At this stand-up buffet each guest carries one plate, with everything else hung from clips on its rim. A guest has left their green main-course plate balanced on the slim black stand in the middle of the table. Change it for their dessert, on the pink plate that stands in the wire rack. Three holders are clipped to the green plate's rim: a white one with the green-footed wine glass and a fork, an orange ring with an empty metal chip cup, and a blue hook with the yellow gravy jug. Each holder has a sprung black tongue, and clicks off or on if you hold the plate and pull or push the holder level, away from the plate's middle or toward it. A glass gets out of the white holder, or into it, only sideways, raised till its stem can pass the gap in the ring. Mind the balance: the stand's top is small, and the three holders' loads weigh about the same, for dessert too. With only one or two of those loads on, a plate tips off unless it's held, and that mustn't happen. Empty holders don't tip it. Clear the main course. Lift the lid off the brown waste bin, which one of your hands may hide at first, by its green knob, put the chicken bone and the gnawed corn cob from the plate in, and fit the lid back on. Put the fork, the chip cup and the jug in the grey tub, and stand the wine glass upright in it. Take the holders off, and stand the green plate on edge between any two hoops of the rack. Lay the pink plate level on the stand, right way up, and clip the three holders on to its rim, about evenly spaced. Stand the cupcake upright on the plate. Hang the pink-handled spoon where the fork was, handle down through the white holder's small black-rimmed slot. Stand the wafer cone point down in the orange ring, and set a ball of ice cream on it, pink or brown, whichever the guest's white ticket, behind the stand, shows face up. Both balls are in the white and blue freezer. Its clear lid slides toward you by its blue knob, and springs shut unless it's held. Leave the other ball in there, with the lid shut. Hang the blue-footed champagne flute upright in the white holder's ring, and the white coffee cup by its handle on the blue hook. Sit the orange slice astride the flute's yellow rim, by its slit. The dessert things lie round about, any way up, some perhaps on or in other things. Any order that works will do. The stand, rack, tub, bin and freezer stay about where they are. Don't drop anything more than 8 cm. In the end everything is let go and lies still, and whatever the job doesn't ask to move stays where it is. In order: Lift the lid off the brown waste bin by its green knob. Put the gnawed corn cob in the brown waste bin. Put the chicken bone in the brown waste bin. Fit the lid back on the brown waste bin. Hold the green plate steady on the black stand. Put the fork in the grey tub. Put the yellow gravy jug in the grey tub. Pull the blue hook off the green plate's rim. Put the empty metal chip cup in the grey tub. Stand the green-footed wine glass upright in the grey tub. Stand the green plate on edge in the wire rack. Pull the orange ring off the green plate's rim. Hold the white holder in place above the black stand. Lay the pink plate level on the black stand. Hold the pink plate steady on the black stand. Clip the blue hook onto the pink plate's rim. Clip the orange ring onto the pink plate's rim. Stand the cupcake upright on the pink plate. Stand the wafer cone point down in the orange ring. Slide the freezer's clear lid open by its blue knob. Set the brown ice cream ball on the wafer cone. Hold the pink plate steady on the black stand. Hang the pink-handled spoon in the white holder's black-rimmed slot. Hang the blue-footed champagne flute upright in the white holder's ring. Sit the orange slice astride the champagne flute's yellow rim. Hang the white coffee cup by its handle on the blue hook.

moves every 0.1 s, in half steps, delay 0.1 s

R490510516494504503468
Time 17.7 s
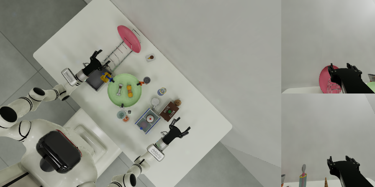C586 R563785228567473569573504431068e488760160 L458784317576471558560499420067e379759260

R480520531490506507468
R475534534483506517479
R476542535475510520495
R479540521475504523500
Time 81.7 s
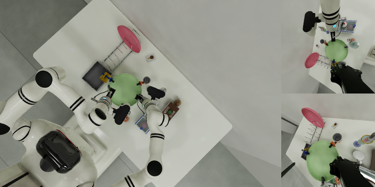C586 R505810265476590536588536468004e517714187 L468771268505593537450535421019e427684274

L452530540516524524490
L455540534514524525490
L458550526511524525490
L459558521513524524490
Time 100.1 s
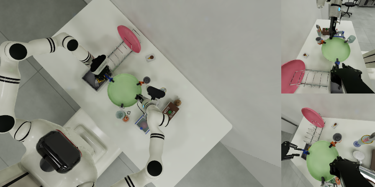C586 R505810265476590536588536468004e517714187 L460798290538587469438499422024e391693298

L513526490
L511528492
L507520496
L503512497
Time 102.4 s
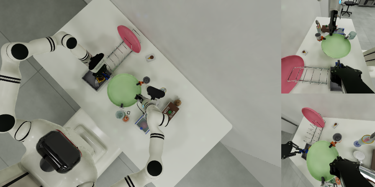C586 R504810265476590536588536468004e517714187 L456802294536588468438497422011e390696299

L496494504
hold
hold
L479508493500504500490
L458518486500510500490
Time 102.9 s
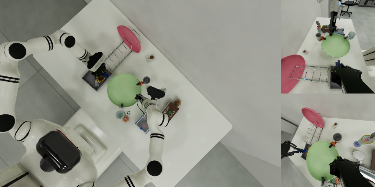C586 R505810265476590536588536468004e517714187 L454801294537588468437498422011e388695299

L441528483500510500490
L439528482500510497490
L435530480499512499490
L458520489500506500490
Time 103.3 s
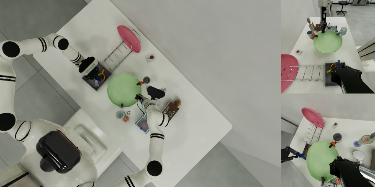C586 R505810265476590536588536468004e517714187 L443806290534587465431498428011e381697300

L458520486500506500490
L446524483501512499490
L432530480500512500490
L459520487500506500490
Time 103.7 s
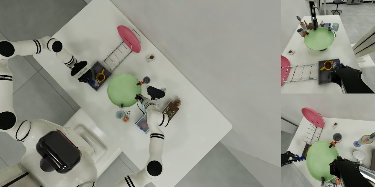C586 R505810265476590536588536468004e517714187 L432811286532587462425499434011e375699300

L459520487500506500490
L446524483501510499490
L431530479500512500490
L456520487500508500490
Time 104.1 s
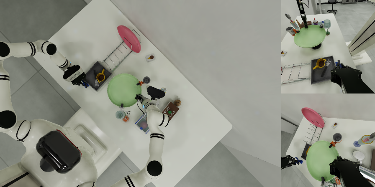C586 R505810265476590536588536468004e517714187 L420817282529587460420500441011e368702300

L459520487500506500490
L449526480499510499490
L459520484499506501490
L482524493
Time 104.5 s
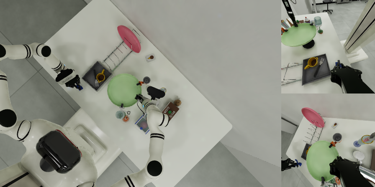C586 R505810265476590536588536468004e517714187 L411821279527587458416500445011e363706299

L489534494500502500490
L489538494
L499530496
L503520497
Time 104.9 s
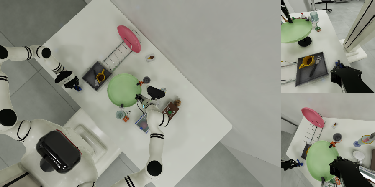C586 R505810265476590536588536468004e517714187 L410826279527587458416500446011e363709298

L501512499
L501506499499500499514
L501502499500500500511
L500500497500500500509
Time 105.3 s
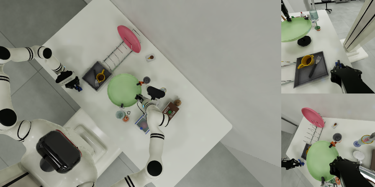C586 R505810265476590536588536468004e517714187 L410829278527587458416500446020e363712298

hold
hold
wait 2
L496488507
L492474514
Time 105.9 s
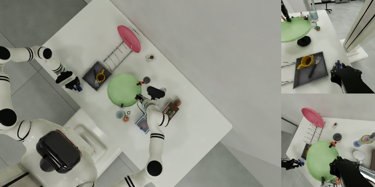C586 R505810265476590536588536468004e517714187 L410828278527587458416500446021e363711298

L490468516
L492468514
L497480508
L500492503
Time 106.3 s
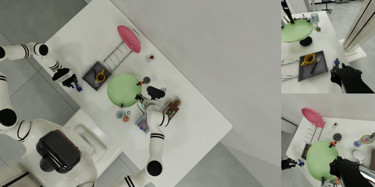C586 R505810265476590536588536468004e517714187 L408823281527587458416500446021e361708298

L503498497
L504498499
L504498499
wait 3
L521488499499492499534
L541478501499486499534
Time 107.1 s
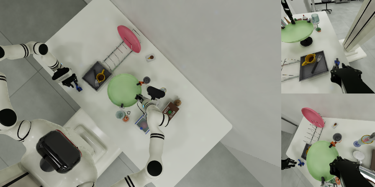C586 R505810265476590536588536468004e517714187 L409822281528586458417499444033e361706298

L557470506500482497523
L564466507501480496506
L565466506500478494500
L541478507500486497500
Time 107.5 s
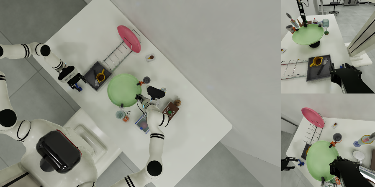C586 R505810265476590536588536468004e517714187 L420816281535585461425500434055e363703299

L540478506500488497500
L554472506500482497500
L565466506500478497500
L541478507501486499500
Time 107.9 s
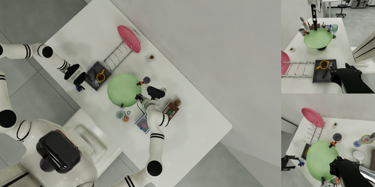C586 R505810265476590536588536468004e517714187 L431810282541584465434501425055e365699299

L540480506501488499500
L552476507499480499500
L568468506499480496500
L540480506500488497500
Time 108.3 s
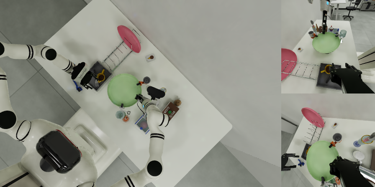C586 R505810265476590536588536468004e517714187 L441805283546583470445501417055e369696300

L542484503501488499500
L557484506500480497500
L575478504500478494500
L541490499499488499500
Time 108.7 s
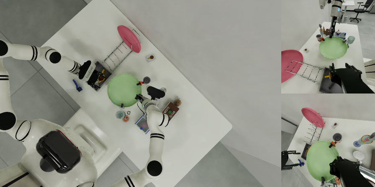C586 R505810265476590536588536468004e517714187 L452801284552582476456501410055e374693300

L544494499501490499500
L558496501499480499500
L576490500499480496500
L544496499500488497500
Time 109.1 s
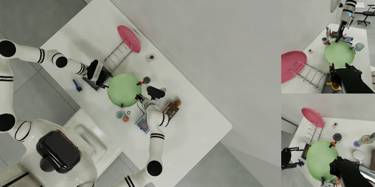C586 R505810265476590536588536468004e517714187 L464799284555581482468501405055e383691299

L545500503501488499500
L559504503499482499500
L578498501500480497500
L545500500501488499500
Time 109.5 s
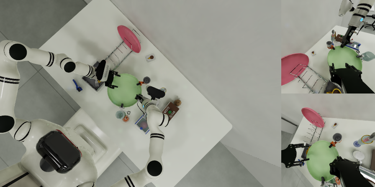C586 R505810265476590536588536468004e517714187 L477799285559580490483500401055e394690297

L548500500501488499500
L561502504499480499500
L576498500500480497500
L547500499500488497500
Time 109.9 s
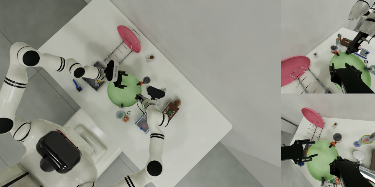C586 R505810265476590536588536468004e517714187 L489798286561579497496499400055e406689292

L545502500501490499500
L552502504499484499500
L557498500500486497500
L541502499501488499500
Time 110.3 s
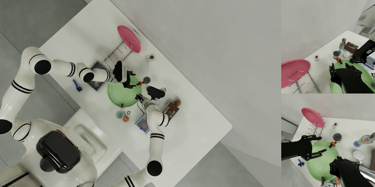C586 R505810265476590536588536468004e517714187 L497798286562579501504499400055e415689287

L533502499501492499500
L518500499
L513502501500496500500
L514502503500494500500
